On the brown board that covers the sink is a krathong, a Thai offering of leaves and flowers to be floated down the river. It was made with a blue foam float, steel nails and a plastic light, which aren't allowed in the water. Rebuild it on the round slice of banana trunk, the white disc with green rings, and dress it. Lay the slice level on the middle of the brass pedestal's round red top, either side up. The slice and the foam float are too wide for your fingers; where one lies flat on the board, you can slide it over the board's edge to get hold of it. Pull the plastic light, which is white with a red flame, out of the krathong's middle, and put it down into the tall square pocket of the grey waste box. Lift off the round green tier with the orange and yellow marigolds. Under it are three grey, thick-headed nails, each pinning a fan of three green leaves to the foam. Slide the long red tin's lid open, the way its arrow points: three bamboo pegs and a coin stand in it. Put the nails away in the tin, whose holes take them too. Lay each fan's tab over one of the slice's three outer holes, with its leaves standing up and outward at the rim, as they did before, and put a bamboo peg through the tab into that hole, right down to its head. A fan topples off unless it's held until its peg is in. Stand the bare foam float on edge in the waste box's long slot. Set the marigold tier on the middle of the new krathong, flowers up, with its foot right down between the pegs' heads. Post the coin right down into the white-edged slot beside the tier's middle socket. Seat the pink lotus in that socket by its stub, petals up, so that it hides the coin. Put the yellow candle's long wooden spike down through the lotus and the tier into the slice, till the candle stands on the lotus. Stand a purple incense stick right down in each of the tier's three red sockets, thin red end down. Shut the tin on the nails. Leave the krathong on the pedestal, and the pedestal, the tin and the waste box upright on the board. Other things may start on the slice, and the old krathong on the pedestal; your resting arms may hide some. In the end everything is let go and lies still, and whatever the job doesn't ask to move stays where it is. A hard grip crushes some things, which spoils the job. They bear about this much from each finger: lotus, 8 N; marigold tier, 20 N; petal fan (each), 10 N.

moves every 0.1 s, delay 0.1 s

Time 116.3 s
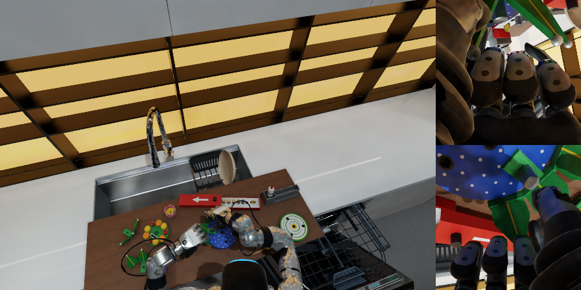C551 R490721325460587470559499419025e554711307 L482727312531589534579456543004e447736260

R498511498499500501500
R498511497
R498509497
R498505497
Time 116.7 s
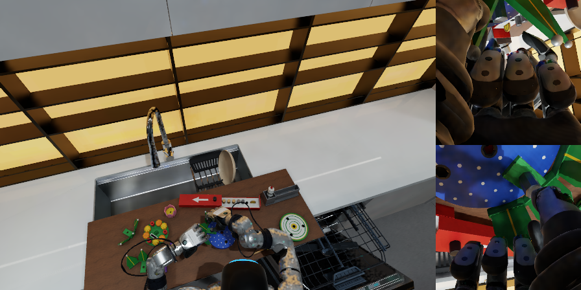C551 R490724325459586469558498419025e554713306 L482727312531589534579456543004e447736260

R498503498
R498503498
R498503498
R499503498
R500503499
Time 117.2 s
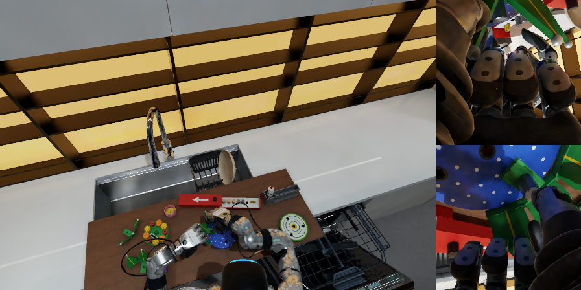C551 R489724325459586469559499419025e554713306 L482727312531589534579456543004e447736260

R500502499
hold
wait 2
R499504499
R499507498
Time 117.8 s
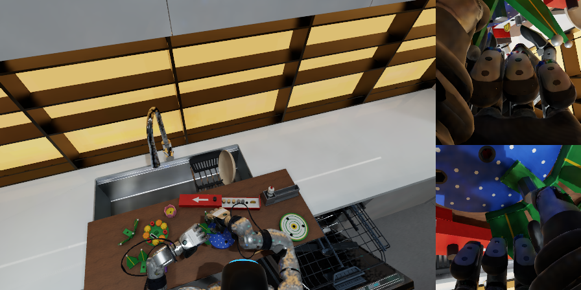C551 R489725324459586469559498419025e554714306 L482727312531589534579456543004e447736260

R499513498
R500516498
R500515499
R499511500
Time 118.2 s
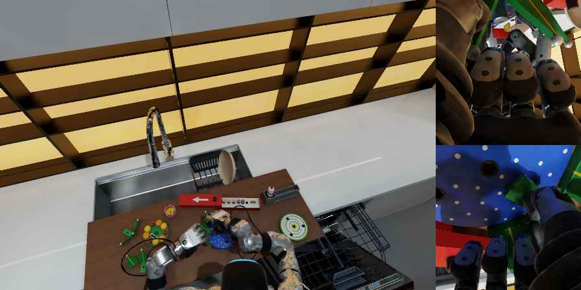C551 R489730324459586468558498419025e554717305 L482727312531589534579456543004e447736260

R499506500
R500502501
R501501501500500499473
R500501501500500499473
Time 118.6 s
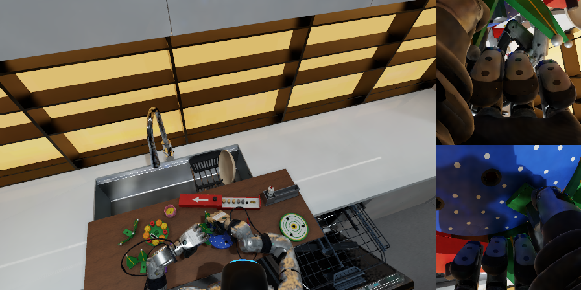C551 R489732324459586469559499419019e555718304 L482727312531589534579456543004e447736260

R500500501500500500490
R500500501500500500490
R500500501500500500490
R500498500
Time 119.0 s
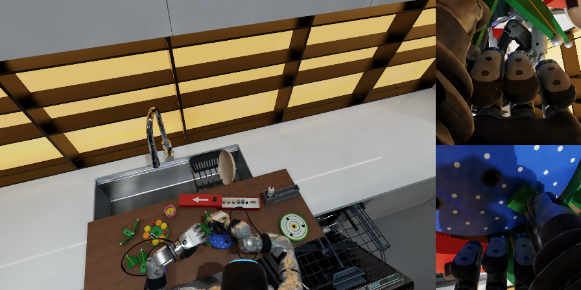C551 R489732324460586469559499419013e555718304 L482727312531589534579456543004e447736260

R500495500
R500490500
R500485500
R500483500
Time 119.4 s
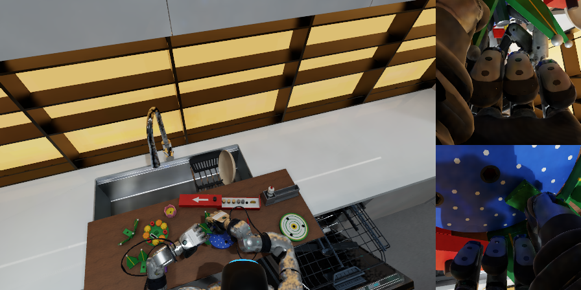C551 R489730324461587469559498420013e554717305 L482727312531589534579456543004e447736260

R500482500
R500485500
R501489499
R501494500
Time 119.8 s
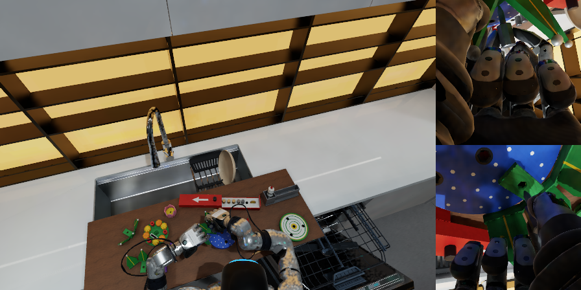C551 R489725324460586469559499420013e554714306 L482727312531589534579456543004e447736260

R501496500
R500497500
R501498500
R501498500
R501498500
hold
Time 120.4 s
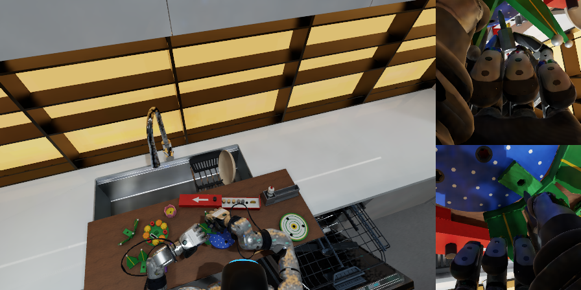C551 R489724324460586469559498419013e554713306 L482727312531589534579456543004e447736260

hold
hold
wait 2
R506498503
R512495507500501500490
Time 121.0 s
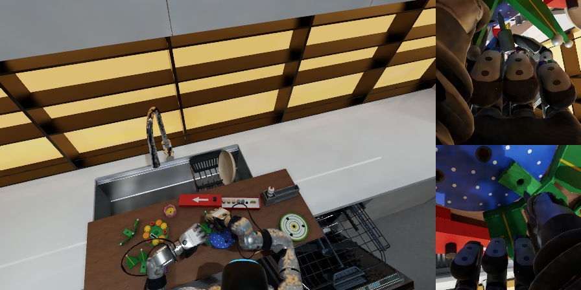C551 R489724324460586469559498419013e554713306 L482727312531589534579456543004e447736260

R522492512500502500490
R528491515500503500490
R525492513
R525491513500502501490
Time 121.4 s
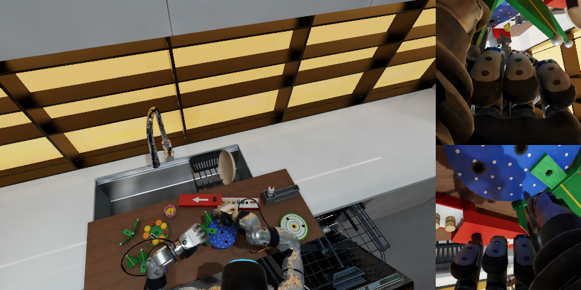C551 R497721329459586471556499417013e561711306 L482727312531589534579456543004e447736260

R528490515500502501490
R531490518500503501490
R531490519500503501490 L500499500
R532491520500504501490 L499498500
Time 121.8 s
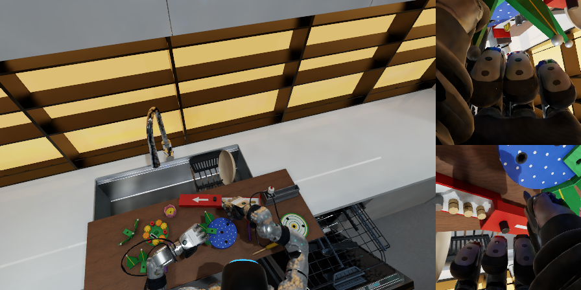C551 R508717334457586474553500415013e568710304 L482727312531589534579456543004e447736260

R532492520500504501490 L499497500
R531495522500504501490 L497496500500499500500
R531497525500505501490 L495495500500498500500
R529498525501506502490 L493494501501497499500
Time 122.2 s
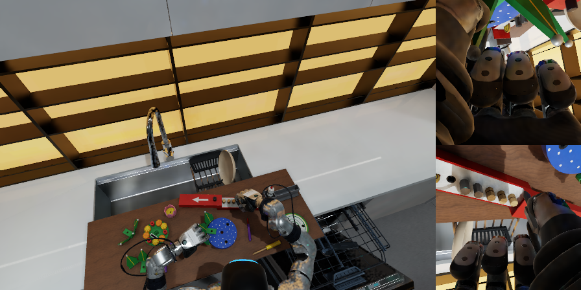C551 R519714342456587477548502412013e574709301 L482727312530589534579457543004e447735260

R528504527501507502490 L489494501501495499500
R527509528501508502490 L486494501501494498500
R521510523501506501490 L487495501500494498500
R513520519501506501490 L487495502501494498500
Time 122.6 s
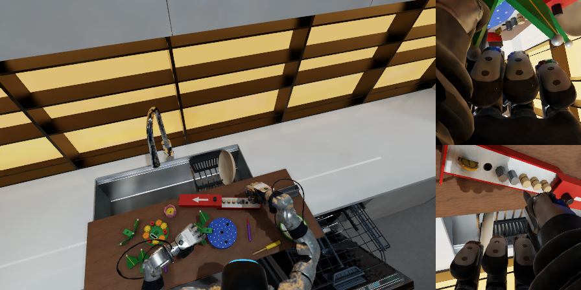C551 R529716351452586483540504409013e576710299 L478726312528589535577457548004e446735259

R506530518501507501490 L485496502501493499500
R503529514501506500490 L487496501501494499500
R498531511501505499490 L490496501501495499500
R495535510501505499490 L493496501501497499500
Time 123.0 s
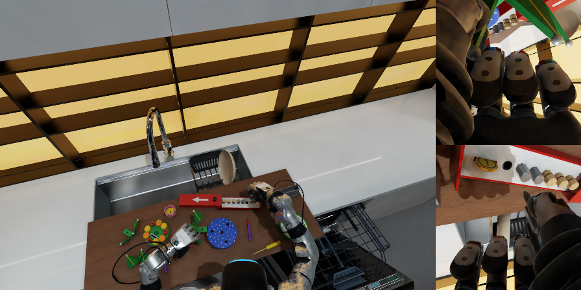C551 R531724357450585487533506406013e576713298 L473726313526589537573457554004e446734257

R494533508501504499490 L494497501501497499500
R496527507501504499490 L496500500
R497522506501503499490 L498503500
R498516503 L499510501
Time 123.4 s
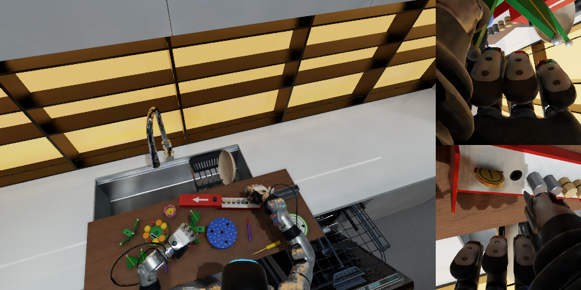C551 R529733360449586491529507405013e574718298 L472726313525589537571457556004e446735256

R500509501 L499516501
R500505500 L500520501
R499504499 L501520500
R499504499 L501516500
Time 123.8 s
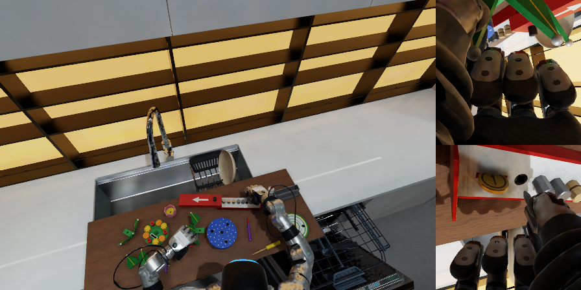C551 R529736360449586492527508404013e573719298 L471732313525589538570457556004e449737256

R499503499 L501513500
R499502499 L501511500
R499502499 L501509500
L501507500
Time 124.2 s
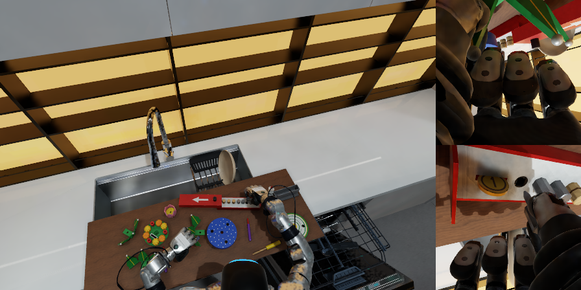C551 R529736360450586492528507404013e573719298 L471737313524590537571457556004e452739256

L501504501
L501504501
L501505501
L501503501
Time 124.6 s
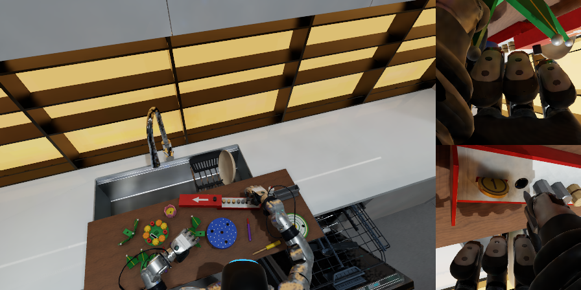C551 R529737360450586492528507404013e573719297 L471740313524590537571458556004e454740256

hold
L501497501
L501497501
L501498501
